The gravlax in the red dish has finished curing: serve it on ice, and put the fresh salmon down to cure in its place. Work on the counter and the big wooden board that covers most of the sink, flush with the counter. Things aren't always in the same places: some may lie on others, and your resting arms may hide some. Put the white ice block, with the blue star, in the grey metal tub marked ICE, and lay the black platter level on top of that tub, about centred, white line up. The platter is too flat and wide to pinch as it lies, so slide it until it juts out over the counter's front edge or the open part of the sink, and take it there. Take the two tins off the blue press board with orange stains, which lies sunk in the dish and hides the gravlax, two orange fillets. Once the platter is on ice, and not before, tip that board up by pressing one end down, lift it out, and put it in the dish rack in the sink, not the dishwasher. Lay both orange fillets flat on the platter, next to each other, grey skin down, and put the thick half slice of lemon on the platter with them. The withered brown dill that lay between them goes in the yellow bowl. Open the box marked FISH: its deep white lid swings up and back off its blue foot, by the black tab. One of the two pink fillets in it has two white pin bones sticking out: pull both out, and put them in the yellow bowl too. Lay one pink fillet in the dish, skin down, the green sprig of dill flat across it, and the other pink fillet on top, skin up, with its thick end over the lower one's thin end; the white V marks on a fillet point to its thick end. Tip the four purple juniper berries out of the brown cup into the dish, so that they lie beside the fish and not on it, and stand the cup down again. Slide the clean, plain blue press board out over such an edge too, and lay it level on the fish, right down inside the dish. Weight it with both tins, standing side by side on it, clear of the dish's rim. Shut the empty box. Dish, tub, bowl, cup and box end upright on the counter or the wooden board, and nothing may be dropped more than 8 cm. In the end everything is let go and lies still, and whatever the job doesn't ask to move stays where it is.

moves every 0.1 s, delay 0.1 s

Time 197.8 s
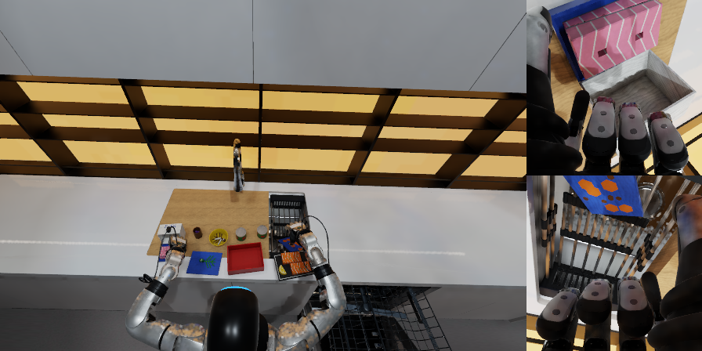C545 R538711364483599497517500401053e562685296 L414724352474596492488505599059e414692285

L477497508502501505500
L481500505502500504500
L484502503502499503500
L486502503502499503500
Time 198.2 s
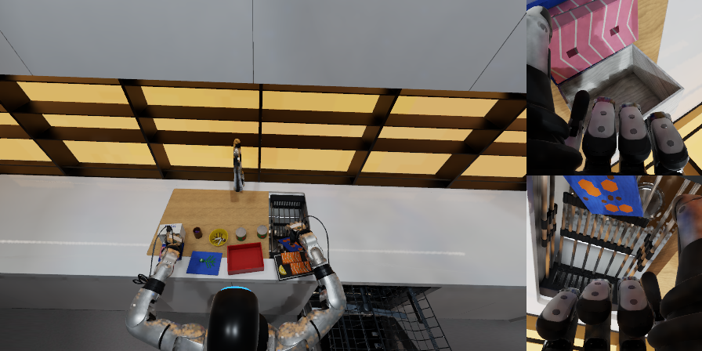C545 R538711364483599497517500401053e562685296 L408724354469595494492504600059e414691285

L487503503
L487504502
L487504502501499502500
L488502503
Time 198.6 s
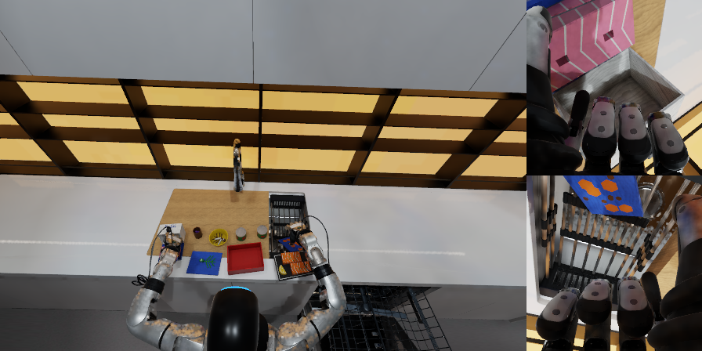C545 R538711364483599497517500401053e562685296 L406727355468594495493503600059e414692286

L490501501
L492499501
L493497501
L492497500
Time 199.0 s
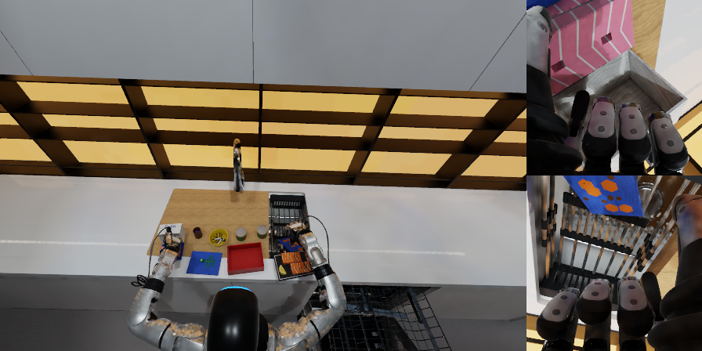C545 R538711364483599497517500401053e562685296 L405728356467594495494503600059e414692286

L493496500
L494496500
L493496500
L493496500
L493496500
L493496500
L493496500
L494496500
L496498500
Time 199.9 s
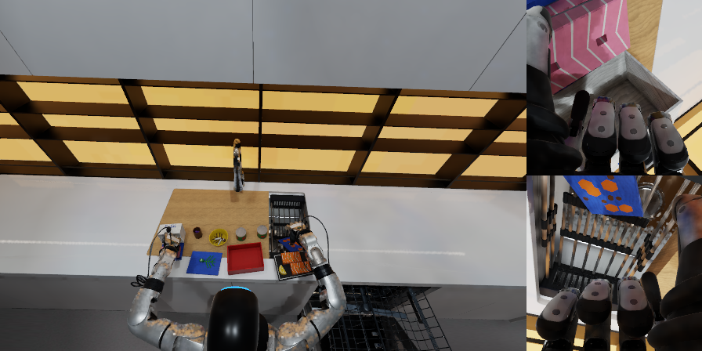C545 R538711364483599497517500401053e562685296 L404728356467594495493503600059e414692286

L498499500
L498499500
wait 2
L498504498501497500500
L497509496501494501500
L496512497501495501500
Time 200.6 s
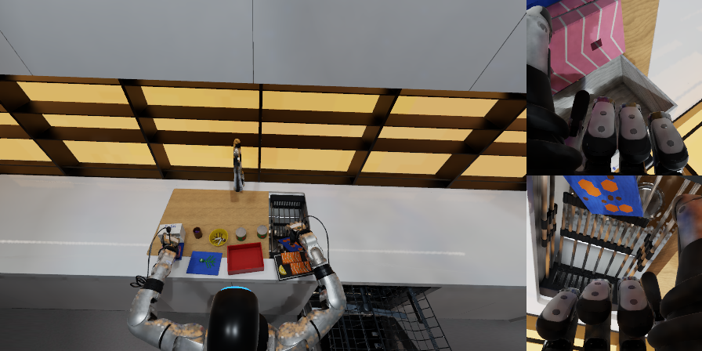C545 R538711364483599497517500401053e562685296 L403728355466594495490502600059e414693286

L497511499
L498508499
L498505499
L499503499500500500468
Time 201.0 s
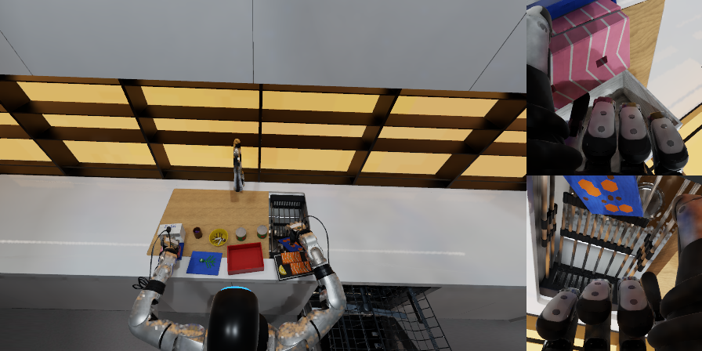C545 R538711364483599497517500401053e562685296 L402731355466594495487501599059e414694285

L500502499500500500468
L500502499500500500487
L500502499499500500489
L500502499499500500489
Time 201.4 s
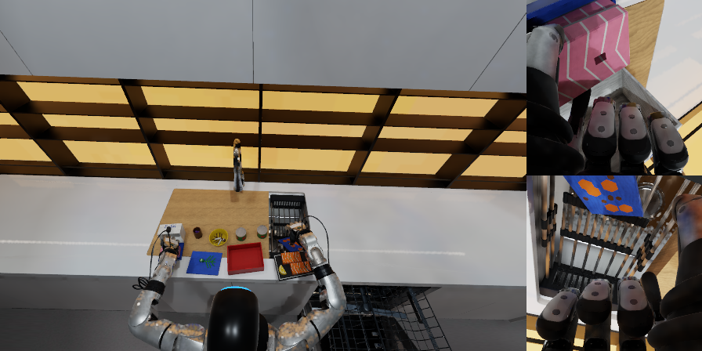C545 R538711364483599497517500401053e562685296 L402731355466594495487500599043e414694285

L500502499499500500489
L503488499
L505475499
L516475499499509499490
L525482499499517498490
L533490498499523498490
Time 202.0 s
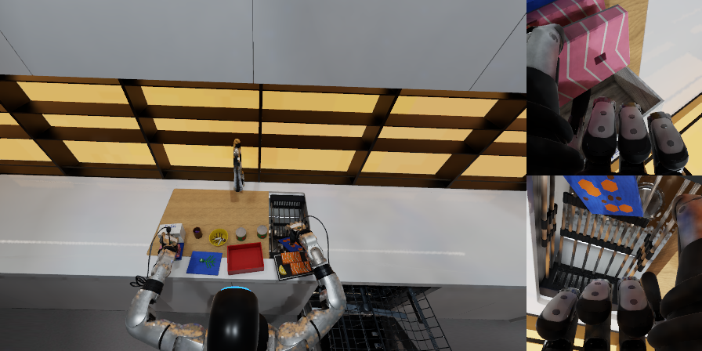C545 R538711364483599497517500401053e562685296 L404725354464593496492502600043e413691285

L537493500499524497490
L537495499499524497490
L536495499499524497490
L536494499499524498490
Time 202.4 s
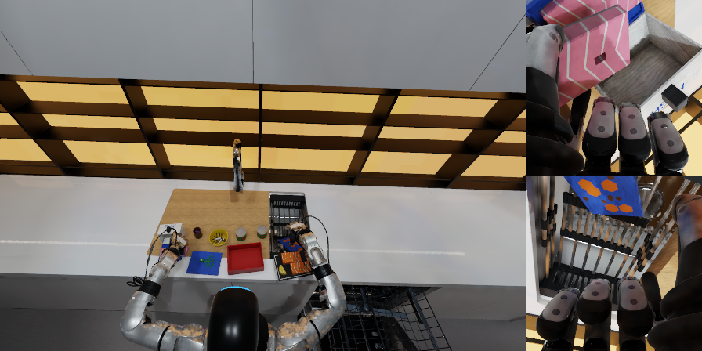C545 R538711364483599497517500401053e562685296 L415723354466594504520503598043e412688283

L537496499499524498490
L536497499499524498490
L536499498498524498490
L536500498498524498490
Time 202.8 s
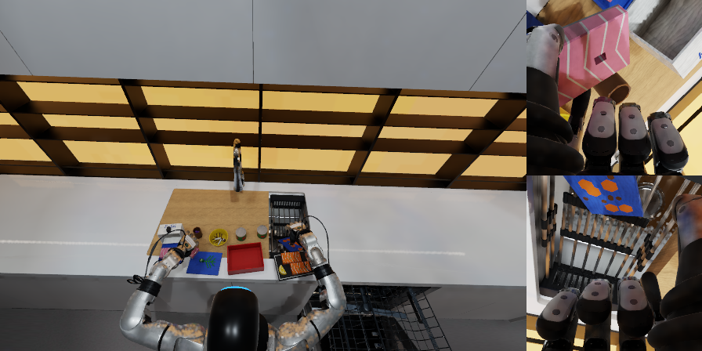C545 R538711364483599497517500401053e562685296 L427721354470595512547504588043e413687283

L534501497498523498490
L533502497498523498490
L533501497498523499490
L533501497498523499490
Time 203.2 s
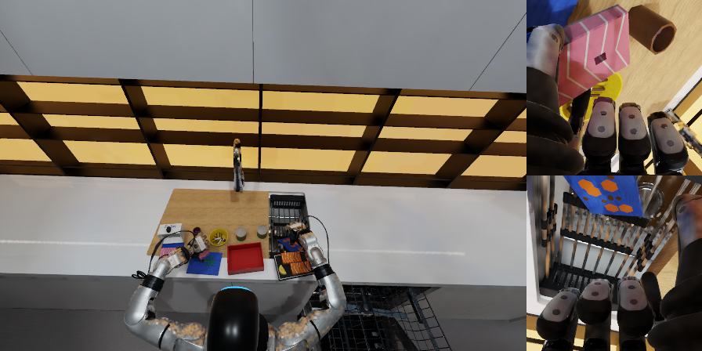C545 R538711364483599497517500401053e562685296 L441720353477595520573504568043e414688288

L533501496498523499490
L533502496498523499490
L533502497498523499490
L533502497498523499490
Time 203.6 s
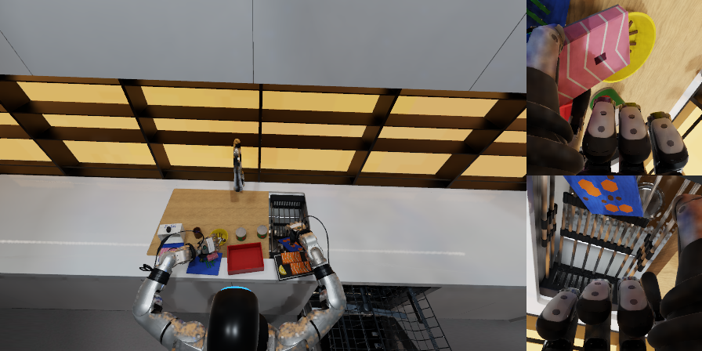C545 R538711364483599497517500401053e562685296 L451720352483595524588504548043e417689293

L532502496497523499490
L532503496497523499490
L532503496497523499490
L531504496498523499490
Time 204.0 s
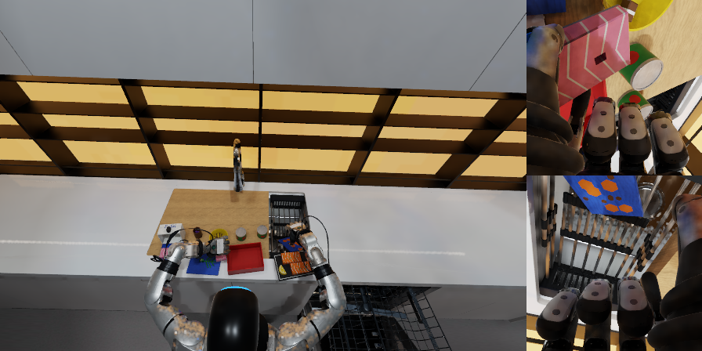C545 R538711364483599497517500401053e562685296 L463721352491596526598503522043e423689301

L531504496498523499490
L532505497498523500490
L531505497498522500490
L519504498498514500490
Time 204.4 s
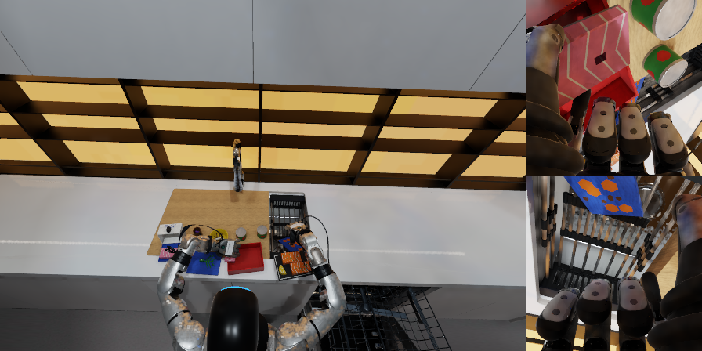C545 R538711364483599497517500401053e562685296 L474721351500597526600502493043e431687308

L515503498499512500490
L518502499499512499490
L521501499500514499490
L515501500500510500490
